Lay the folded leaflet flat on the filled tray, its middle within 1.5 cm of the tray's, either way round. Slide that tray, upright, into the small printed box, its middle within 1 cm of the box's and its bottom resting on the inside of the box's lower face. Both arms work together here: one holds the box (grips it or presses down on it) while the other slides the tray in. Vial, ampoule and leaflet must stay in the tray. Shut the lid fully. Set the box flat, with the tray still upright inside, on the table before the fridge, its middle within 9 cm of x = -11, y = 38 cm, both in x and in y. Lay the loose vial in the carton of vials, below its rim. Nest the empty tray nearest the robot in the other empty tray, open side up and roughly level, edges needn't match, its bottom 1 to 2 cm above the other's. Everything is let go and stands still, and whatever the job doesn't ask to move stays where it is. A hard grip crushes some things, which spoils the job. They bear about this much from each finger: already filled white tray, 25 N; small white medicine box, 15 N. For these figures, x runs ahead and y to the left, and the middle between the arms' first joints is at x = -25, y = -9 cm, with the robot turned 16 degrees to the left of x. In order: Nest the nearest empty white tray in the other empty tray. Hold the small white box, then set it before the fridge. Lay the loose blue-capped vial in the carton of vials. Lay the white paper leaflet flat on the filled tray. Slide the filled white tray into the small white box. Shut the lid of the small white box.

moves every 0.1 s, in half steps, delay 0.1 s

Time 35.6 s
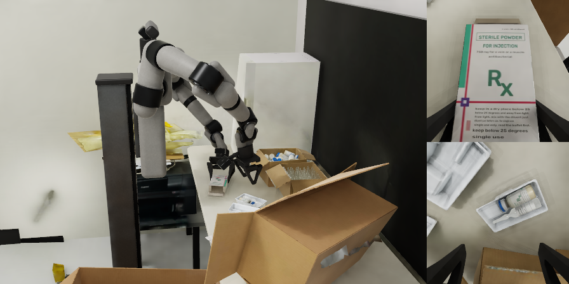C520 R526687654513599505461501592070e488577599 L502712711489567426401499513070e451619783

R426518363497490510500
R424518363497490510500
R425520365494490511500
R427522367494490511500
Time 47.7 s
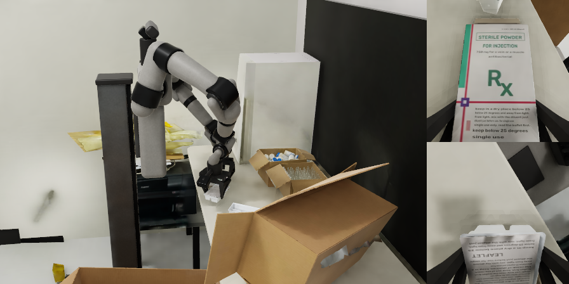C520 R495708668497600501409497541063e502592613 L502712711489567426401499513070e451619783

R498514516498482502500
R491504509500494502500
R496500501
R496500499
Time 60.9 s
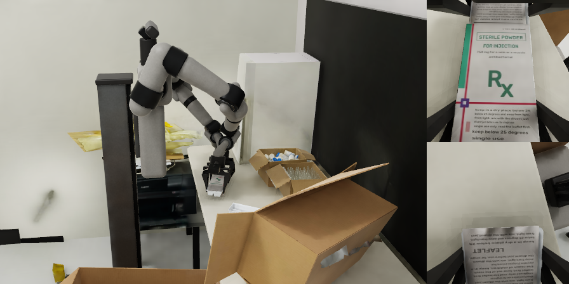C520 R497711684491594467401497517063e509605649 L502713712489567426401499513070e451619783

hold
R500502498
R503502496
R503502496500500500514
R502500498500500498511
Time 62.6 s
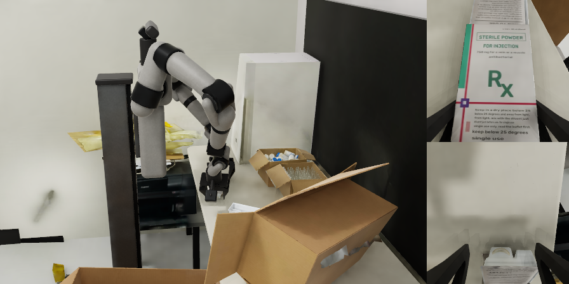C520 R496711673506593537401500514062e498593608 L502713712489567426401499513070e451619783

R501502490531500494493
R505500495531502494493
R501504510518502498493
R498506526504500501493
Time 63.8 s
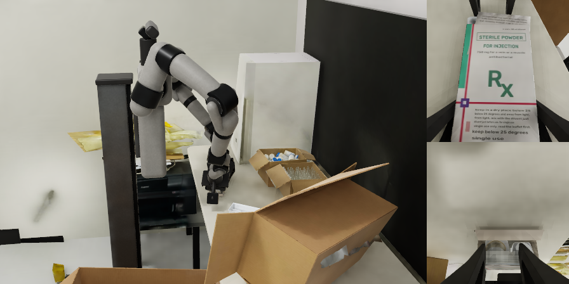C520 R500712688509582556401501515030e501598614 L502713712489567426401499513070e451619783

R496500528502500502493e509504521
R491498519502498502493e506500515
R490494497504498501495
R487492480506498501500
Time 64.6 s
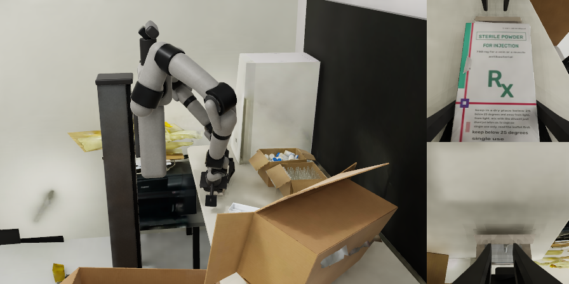C520 R497711682509580560401500515020e500596611 L502713711489567426401499514070e451619783

R497492490 L500488500490500501500
R500494498 L500476498482500502500
L500468502475500505500
L499466504473500504500
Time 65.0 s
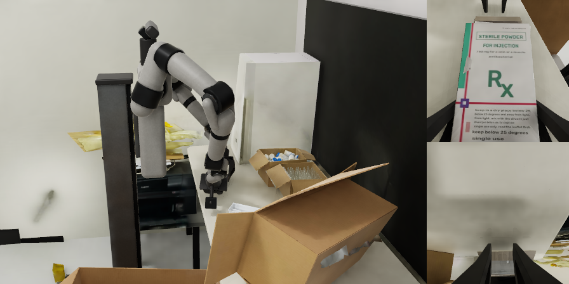C520 R498710679510579561401501515020e498594609 L502709710489560420401499514070e451620783

R496490499502498500500 L499470504475500503500
R496482501 L498472502477500503500
R500478500504500501500 L497484504488500502500
R500476500 L499496504
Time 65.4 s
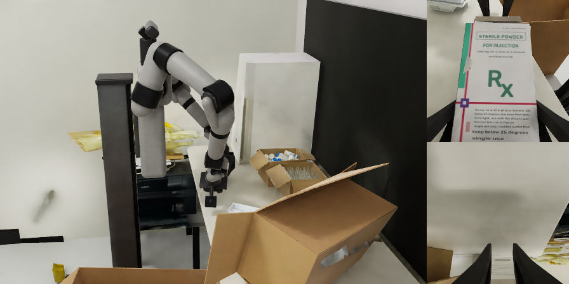C520 R498707679509578562401500514020e498593608 L502703710488546412401499513070e450621782

R500478498504500499500 L501498504
R498480500 L501498504
R498488498 L501498504
R498496498 L502496502
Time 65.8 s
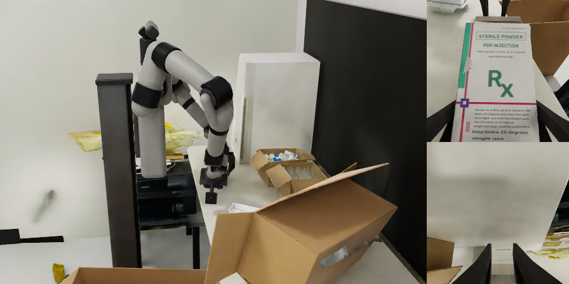C520 R498703680510577564401501514020e497590607 L502703710488545412401499513070e450622782

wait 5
R500500512
R502498527
R505490535
R507484541
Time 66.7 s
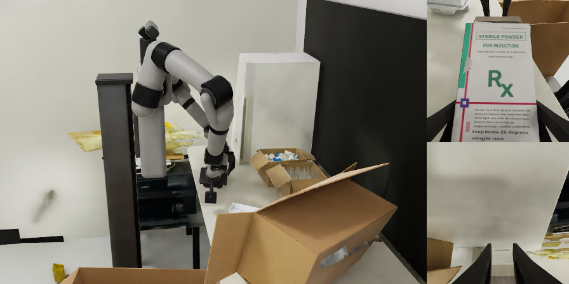C520 R497703681509577563401500514020e497590608 L502703710488545412401499513070e450622782

R506478529
R509472521
R511468522
R513472522
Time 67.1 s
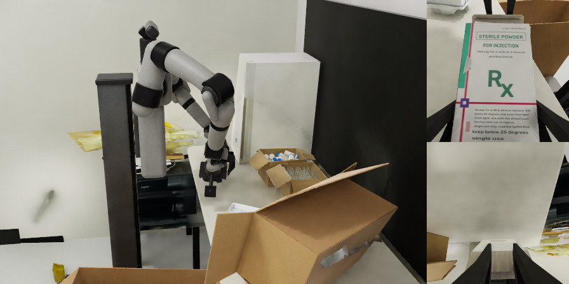C520 R497699686508577564401499514020e498588609 L502703710487545412401499513070e450622782

R511478524
R511482526
R509490525
R509496525
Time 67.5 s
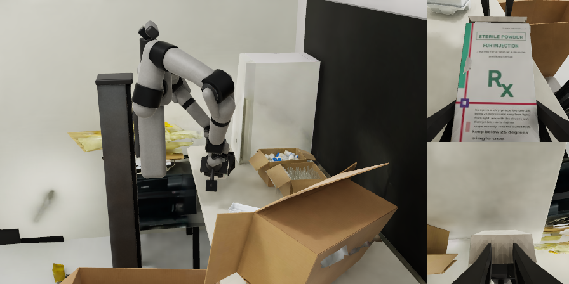C520 R498696689509577564401499514020e498586610 L502703710488545412401499513070e450622782

R507500521
R507500519
R506500515
R504498513
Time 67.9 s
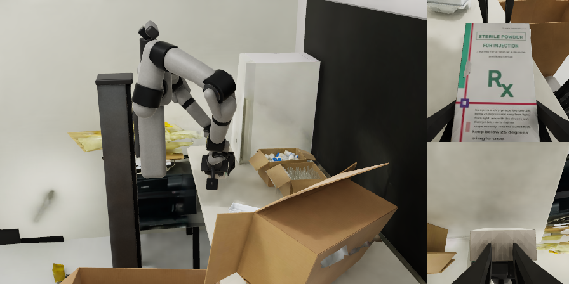C520 R498696692509577563401500514020e499586611 L502703711488545412401499513070e450621783

R505498509
R505498509
R505498509
R505498509
R505498509
R503498506
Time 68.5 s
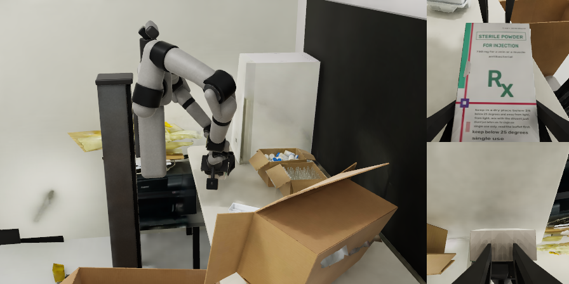C520 R499696692509577563401500514020e499586612 L502703711488545412401499513070e450621783

R503498506
R503498505
R501498504
R501498504
R501498504
R498490488502500500508 L493500521504494501500
R496482471502500500508 L488500545506486499500
R492474455500500500535 L475500583512476500500
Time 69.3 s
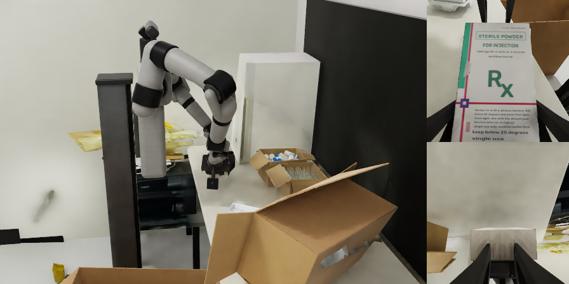C520 R499694693510576564401500514024e499586611 L502703713490546412401499511070e449620783

R492476442496500501531 L468506615516468502500
R492474453498500502540 L466508631518466502500
R495476461500500500526 L470508631518468502500
R492488473498500500513 L478512632516472504500
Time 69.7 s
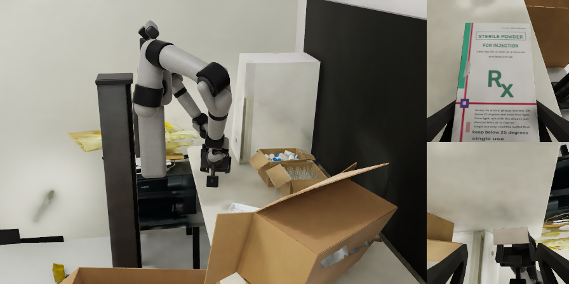C520 R499689685510576564401501514072e494579607 L497703734508554416400500490070e443609788

R492498483 L481516637515474506500
R493502491 L483518639516474504500
R493502491 L487512640516476504500
R493502491e491504489 L485514637515476506500
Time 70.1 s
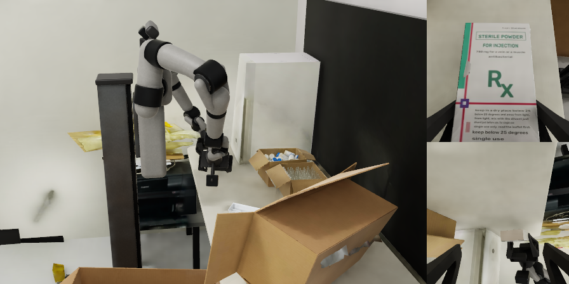C520 R499688683510576565401501515078e492577605 L495705759521561424404499472070e440603789

R493502491e491504489 L484514631513478506500
R497504492 L485514599510484503500
R498502498 L487516569508488503500
L491520539504494503500
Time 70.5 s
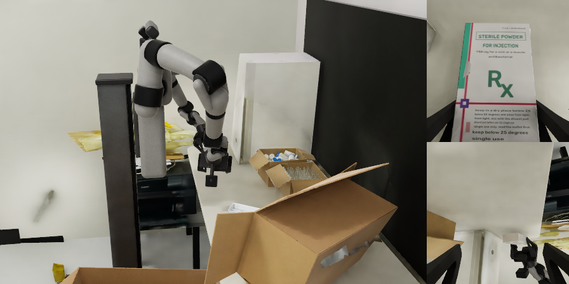C520 R498688682510576564401501514078e491578604 L493708783530568433409500459070e439605789

L495524525
L494526517
L492526515
L495516509
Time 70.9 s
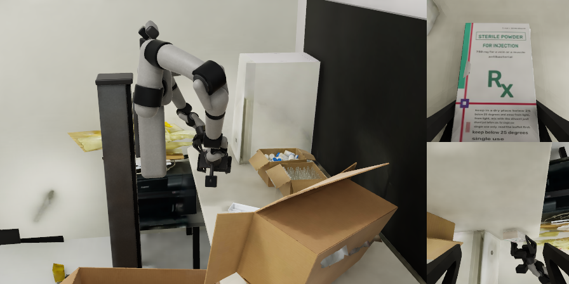C520 R498688682510576564401500514078e491578604 L492712787531569434409500458070e440609789

L495506505
L495502503
L495502505
L495502505
L495502505
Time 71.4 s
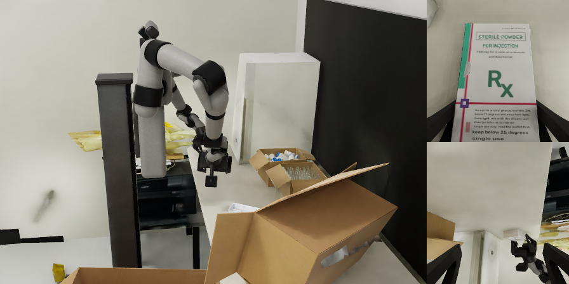C520 R498688682510576564401501514078e491578604 L492713788531569434409500458070e440611788

L495502503
L495502503
L497502504
L498502502
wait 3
L498500500500500500514
L500500500500500500509
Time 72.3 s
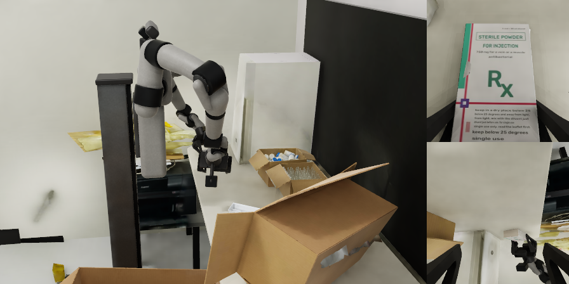C520 R498688682510576564401501514078e491578604 L492713788531569434409500458072e440611788

L502500500500500500511
L502498500500500500507
L497480508500500500505
L494462517
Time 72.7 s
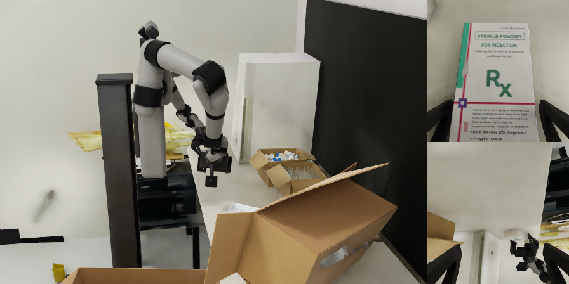C520 R498688682510576564401501514078e491578604 L491713788531569434410499457085e440610788

L488442527
L494426531
L495436525
L496454518
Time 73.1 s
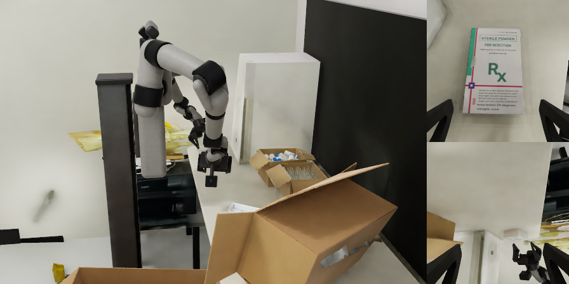C520 R498688682510576564401501514078e491578604 L488702795531570435410499457085e439603789

L498476502
L503490494
L505496493
L505496493
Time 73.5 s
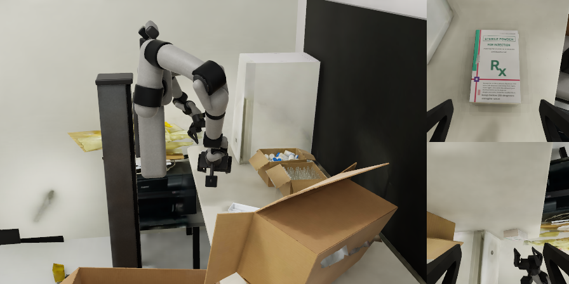C520 R498688682510576564401501514078e491578604 L488699796530570435410499457085e438600790

L505496495
L503496494
L503496494
L503496496
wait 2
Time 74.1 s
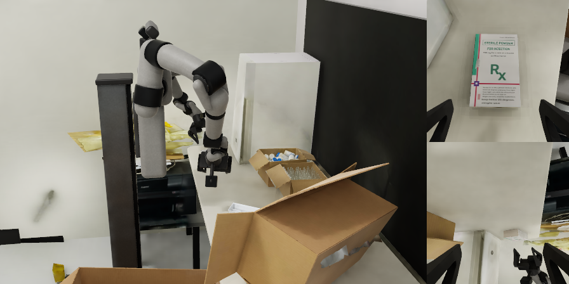C520 R498688682510576564401501514078e491578604 L488699795530569434410499457085e438599790

hold
hold
hold
hold
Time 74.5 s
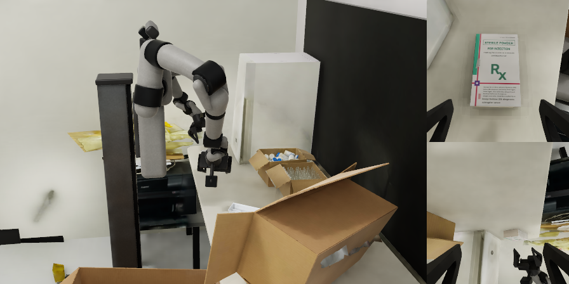C520 R498688682510576564401501514078e491578604 L488699795530569434410499457085e438599790

hold
hold
hold
hold
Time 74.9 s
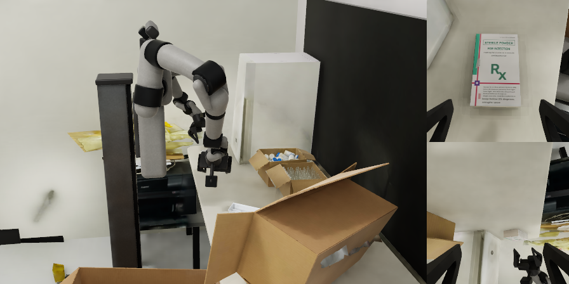C520 R498688682510576564401501514078e491578604 L488699795530569434410499457085e438599790

hold
hold
hold
hold
